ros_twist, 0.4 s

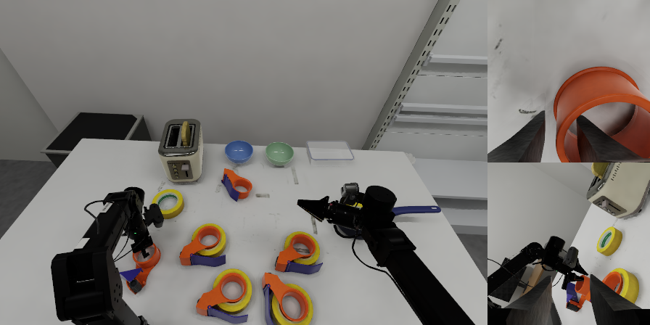R 307 -114 265, 35 93 -9, 44 -25 -86, 31. L 273 377 34, -1 2 -100, -84 -55 0, 26. Camera -65 38 802, 70 2 -72, 4 -100 2

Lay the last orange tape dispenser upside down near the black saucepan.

right_twist: {linear: {x: 0.000, y: 0.000, z: 0.000}, angular: {x: 0.00, y: 0.00, z: 0.00}}
right_gripper: {position: 0.032}
left_twist: {linear: {x: 0.001, y: 0.000, z: 0.000}, angular: {x: 0.01, y: 0.00, z: 0.00}}
left_gripper: {position: 0.026}
